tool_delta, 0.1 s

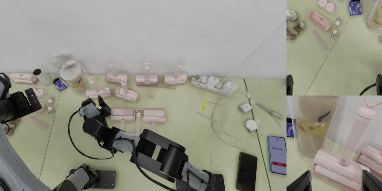R -225 703 271, -37 22 90, 87 -26 42, 59. L -393 497 170, -29 88 37, 87 8 49, 98. Camera 811, 0 92 39, 100 0 0

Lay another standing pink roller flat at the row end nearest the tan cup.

R496510504489509522501 L500500500500500500500
